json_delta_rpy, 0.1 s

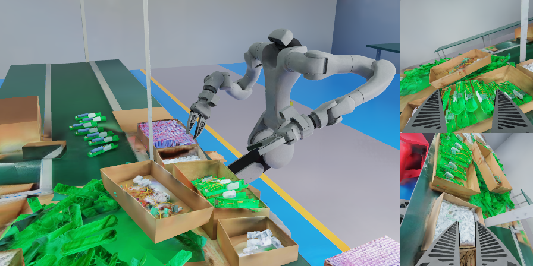R 414 -30 154, 56 58 -60, 76 -7 64, 35. L 315 403 225, 94 -3 -35, -13 -95 -28, 119. Camera 1006 1684 818, -32 -88 -34, -94 34 0

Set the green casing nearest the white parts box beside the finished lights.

{"right": {"position": {"x": -0.1, "y": 22.6, "z": -0.9}, "rotation": {"roll": -5.0, "pitch": -0.1, "yaw": 7.0}, "grip": 0.30}, "left": {"position": {"x": -0.4, "y": 2.1, "z": -0.7}, "rotation": {"roll": 0.0, "pitch": 0.0, "yaw": 0.3}}}
